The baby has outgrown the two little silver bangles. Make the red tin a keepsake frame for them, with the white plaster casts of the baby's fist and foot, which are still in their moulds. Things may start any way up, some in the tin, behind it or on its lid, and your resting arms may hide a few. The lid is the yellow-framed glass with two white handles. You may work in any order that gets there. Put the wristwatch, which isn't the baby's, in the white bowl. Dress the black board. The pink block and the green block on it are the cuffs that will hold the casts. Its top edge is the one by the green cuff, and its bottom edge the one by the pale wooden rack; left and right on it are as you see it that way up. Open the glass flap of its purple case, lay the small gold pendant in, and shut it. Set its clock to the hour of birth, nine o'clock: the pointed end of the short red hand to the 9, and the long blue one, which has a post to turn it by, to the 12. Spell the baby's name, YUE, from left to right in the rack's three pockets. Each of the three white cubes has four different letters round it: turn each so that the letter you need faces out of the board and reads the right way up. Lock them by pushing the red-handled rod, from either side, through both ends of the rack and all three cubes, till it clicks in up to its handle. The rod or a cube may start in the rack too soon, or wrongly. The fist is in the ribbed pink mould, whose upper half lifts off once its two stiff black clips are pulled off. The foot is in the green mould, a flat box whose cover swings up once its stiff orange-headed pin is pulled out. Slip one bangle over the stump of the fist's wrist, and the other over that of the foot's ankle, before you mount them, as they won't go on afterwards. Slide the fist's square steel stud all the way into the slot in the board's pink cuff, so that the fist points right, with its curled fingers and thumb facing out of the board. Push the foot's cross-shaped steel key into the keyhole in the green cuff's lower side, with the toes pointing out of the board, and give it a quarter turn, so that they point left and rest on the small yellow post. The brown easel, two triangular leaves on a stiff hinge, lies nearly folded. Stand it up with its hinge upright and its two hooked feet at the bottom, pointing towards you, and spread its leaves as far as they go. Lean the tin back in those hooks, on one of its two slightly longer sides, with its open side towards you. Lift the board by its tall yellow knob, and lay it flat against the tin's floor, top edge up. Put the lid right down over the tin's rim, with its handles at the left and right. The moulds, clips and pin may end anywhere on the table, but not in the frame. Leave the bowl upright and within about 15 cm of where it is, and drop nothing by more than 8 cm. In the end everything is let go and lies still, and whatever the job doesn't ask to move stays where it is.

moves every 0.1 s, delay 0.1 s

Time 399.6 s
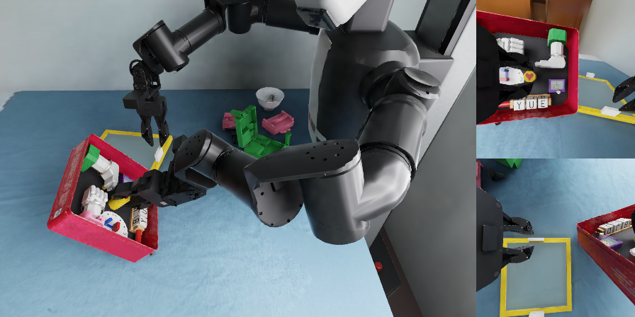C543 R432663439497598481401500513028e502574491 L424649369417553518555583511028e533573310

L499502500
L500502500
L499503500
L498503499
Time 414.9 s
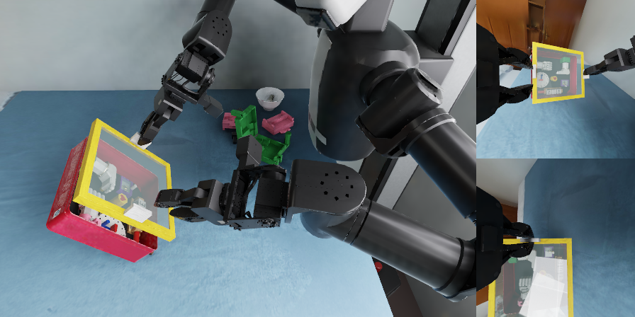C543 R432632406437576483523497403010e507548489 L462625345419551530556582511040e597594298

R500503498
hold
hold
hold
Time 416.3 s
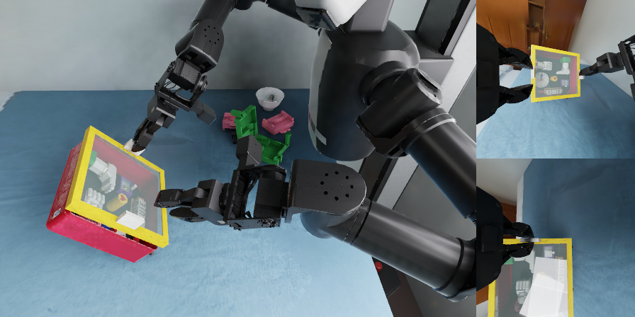C543 R428635404437575482524496403010e504555488 L462625345419551530556582511040e597594298

R503505497e497511504
R503505498e497513504
R504506497
R501506497501502503491
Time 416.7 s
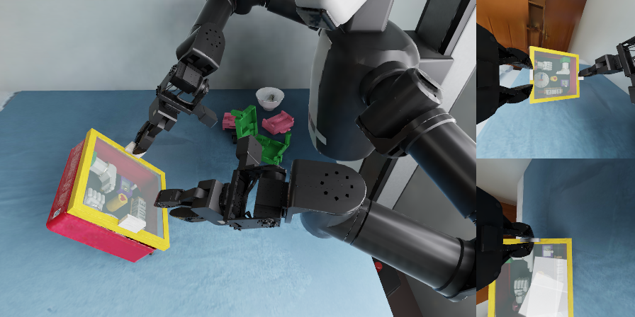C543 R428637403436575482523496403010e503558488 L462625345419551530556582511040e597594298

R499508496502503505491
R501508496502502504491
R500505498e498512498
R498504499e498512500
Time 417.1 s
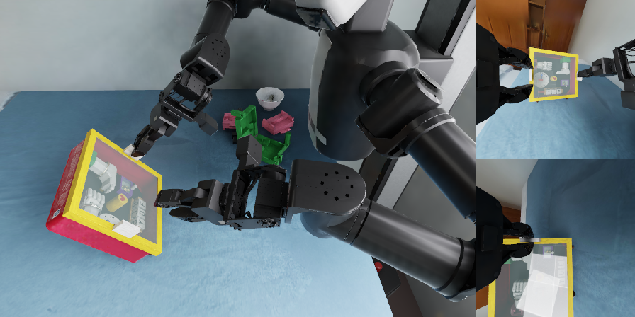C543 R427638402431571486520499402010e503561486 L462625345419551530556582511040e597594298

R497504499500501499491
R496502500
R498501500
hold
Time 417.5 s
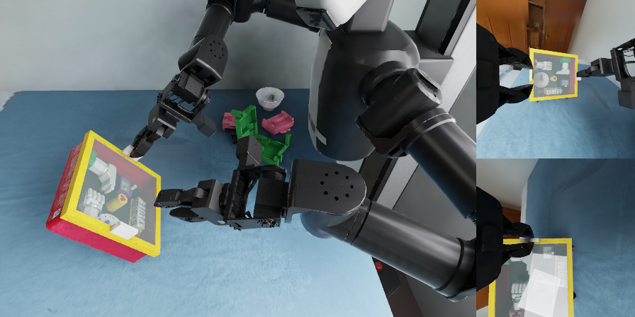C543 R426639402431571486519500402010e502563485 L462625345419551530556582511040e597594298

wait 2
R499501500500500500514
R500501500500500500514
R500501500501500500512
R502502500501500500505
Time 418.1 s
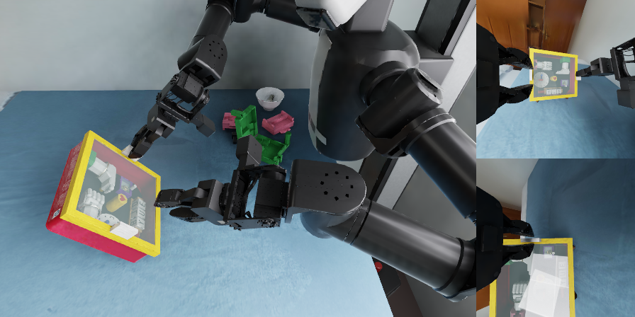C543 R425638402431571486519499402020e502563485 L462625345419551530556582511040e597594298

R502502501
R502502501
R501502501
R501502502
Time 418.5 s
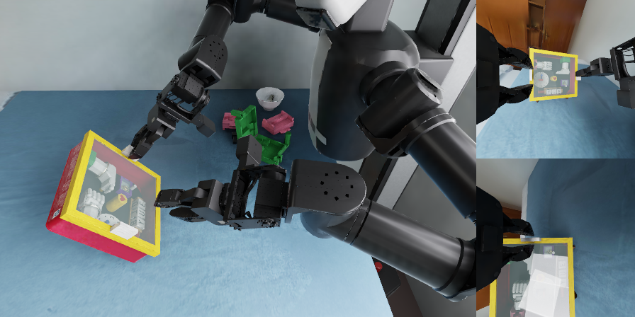C543 R425638402431571486519500402022e502563485 L462625345419551530556582511040e597594298

R510494503
R518485504
R522478503
R522477504
R514487502
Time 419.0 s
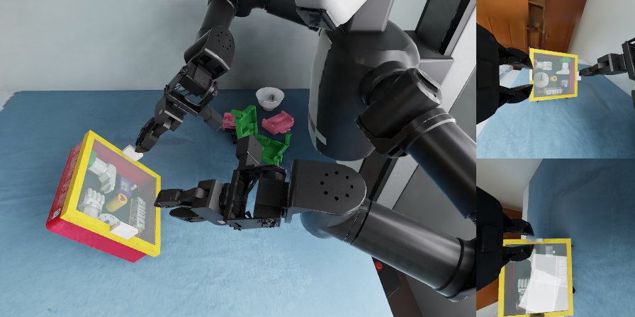C543 R432632403431571487518500402022e503560489 L462625345419551530556582511040e597594298

R505496500
R502501501
R501502502
R501502502
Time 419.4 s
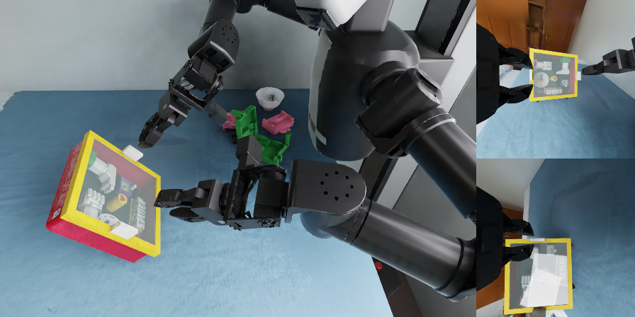C543 R434630403431571487519500402022e504558490 L462625345419551530556582511040e597594298

R501502501
R501502501
R501501501
R501501501
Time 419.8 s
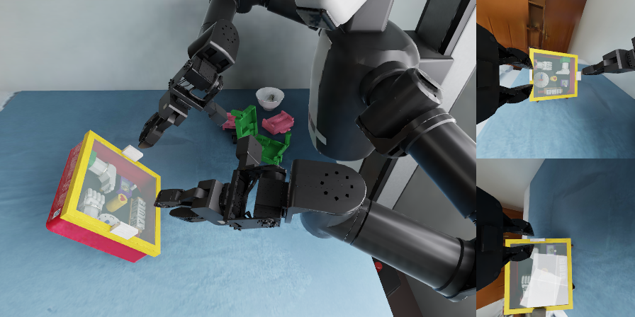C543 R434630403431571487519500402022e504558491 L462625345419551530556582511040e597594298

R502502501
R502502501
R501502501
R501502501
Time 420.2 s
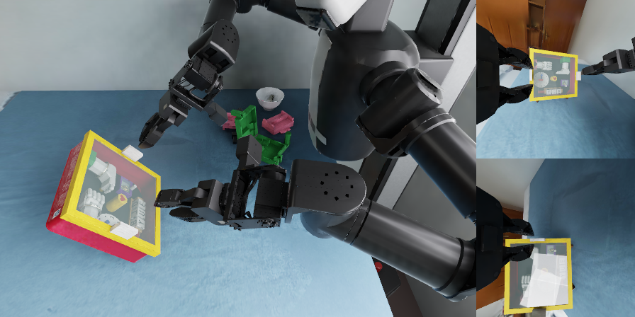C543 R434630403431571487519500402022e504558491 L462625345419551530556582511040e597594298

R501501501
R501501501
R501502501
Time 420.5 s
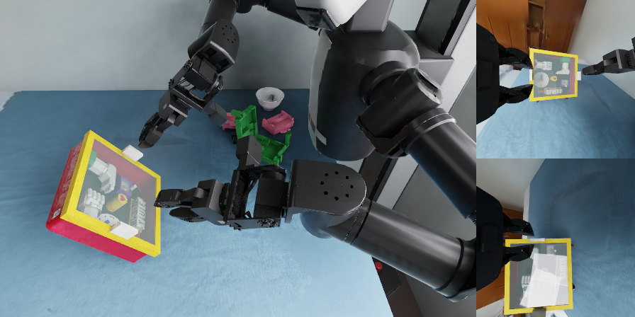C543 R434630403431571487519500402022e504558491 L462625345419551530556582511040e597594298

R501502501
R502502501
R502502501
R501501501
done
